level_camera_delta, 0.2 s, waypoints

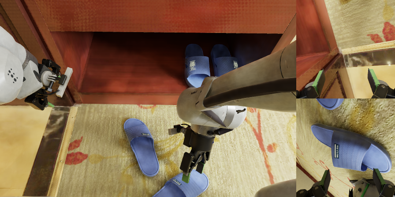R 150 728 195, -18 75 -64, 68 56 47, 87. L -306 548 417, 11 96 26, -22 28 -93, 87. Camera 801, 0 81 58, 100 0 0

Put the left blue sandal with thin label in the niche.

R493520484501499499501 L500500500500500500501
